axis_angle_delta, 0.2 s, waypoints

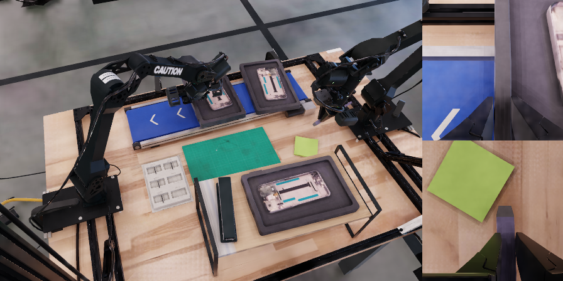R 12 -277 95, 1 25 -97, 100 0 1, 9. L 250 90 83, 57 1 -82, -1 -100 -1, 11. Camera -526 279 894, 57 -19 -80, -32 -95 0

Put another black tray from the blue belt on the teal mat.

right position: 0.0 0.0 0.0; rotation: -0.53 0.82 -0.21 0.1; gripper: 0.0
left position: 0.0 0.0 1.3; rotation: -0.86 -0.47 0.18 0.4; gripper: 0.0
